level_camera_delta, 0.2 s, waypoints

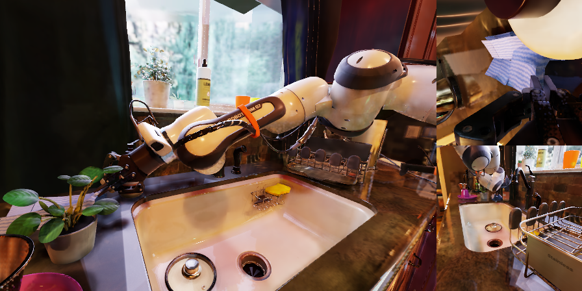R -284 221 413, -77 60 -22, 59 80 11, 9. Camera 281, 1 20 98, 100 -7 0

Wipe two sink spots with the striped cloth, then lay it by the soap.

R500500500499500500492
